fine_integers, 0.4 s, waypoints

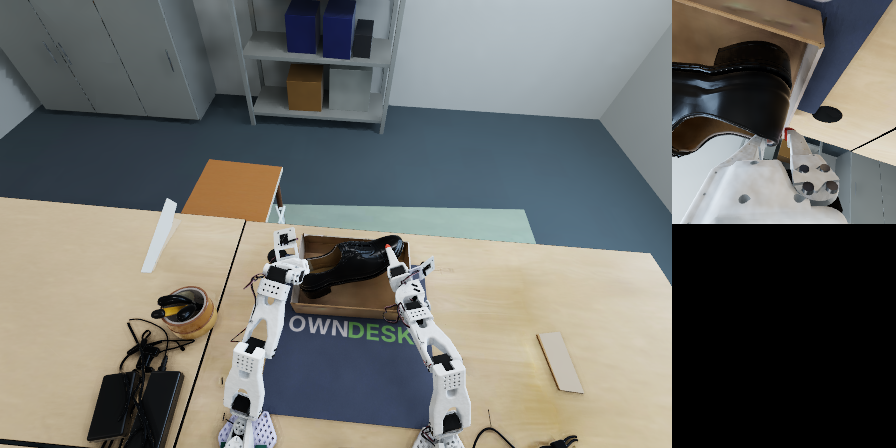R 377 -88 96, 95 25 -21, -14 -28 -95, 39. L 313 136 109, 57 -10 -81, -18 95 -25, 13. Camera -76 33 766, 63 2 -78, 7 -100 3
37750,-8770,9551,-16521,9843,-10876,3894,31313,13562,10913,-3262,25155,-2471,1337

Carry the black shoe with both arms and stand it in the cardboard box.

37951,-8841,8756,-16594,10035,-10740,0,31759,13174,11183,-3194,25402,-2370,0
